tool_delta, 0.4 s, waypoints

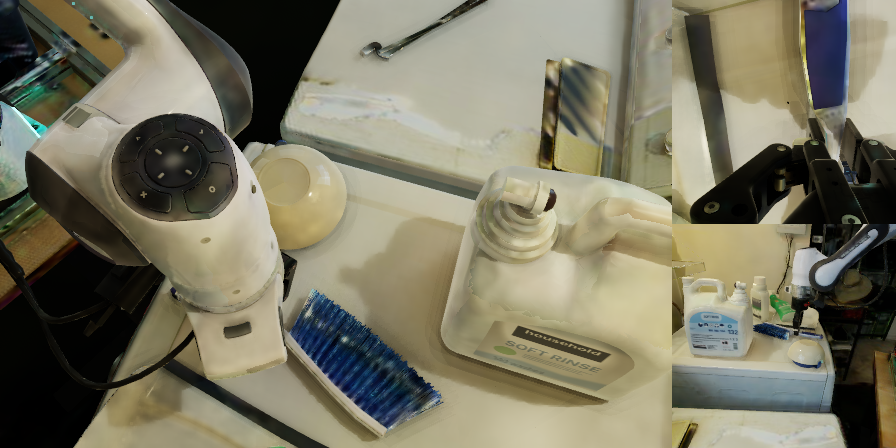R -87 604 175, 2 100 2, 53 -3 85, 19. Camera 715, 0 89 45, 100 0 0

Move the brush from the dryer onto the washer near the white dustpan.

R495499504503501500481
